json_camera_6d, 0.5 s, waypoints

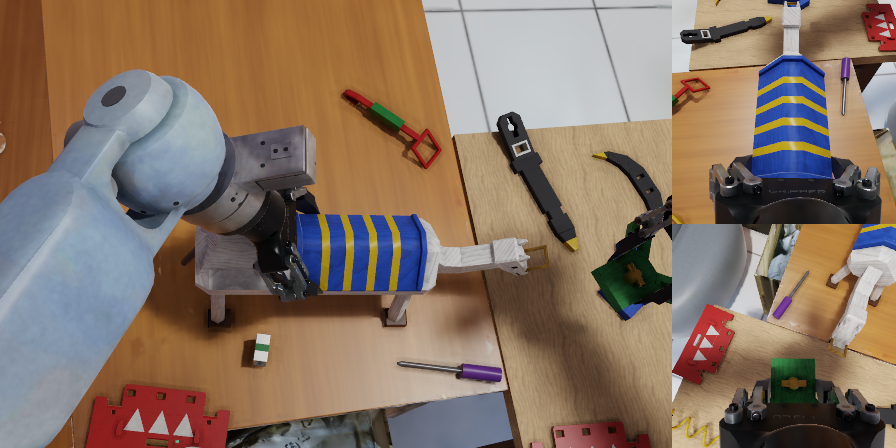R 301 56 791, -37 44 82, -46 -85 25, 48. L -19 31 803, 37 30 88, 4 94 -34, 82. Camera 872, 14 -34 -93
{"right": {"position": [0.301, 0.056, 0.791], "rotation": [-0.809, 0.286, -0.514, -0.459, -0.853, 0.248], "gripper": 0.048}, "left": {"position": [-0.019, 0.031, 0.803], "rotation": [0.928, -0.159, -0.337, 0.037, 0.940, -0.340], "gripper": 0.082}}

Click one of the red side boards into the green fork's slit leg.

{"right": {"position": [0.304, 0.054, 0.786], "rotation": [-0.809, 0.290, -0.512, -0.461, -0.853, 0.245], "gripper": 0.003}, "left": {"position": [-0.009, 0.033, 0.804], "rotation": [0.929, -0.121, -0.350, -0.009, 0.938, -0.346], "gripper": 0.041}}
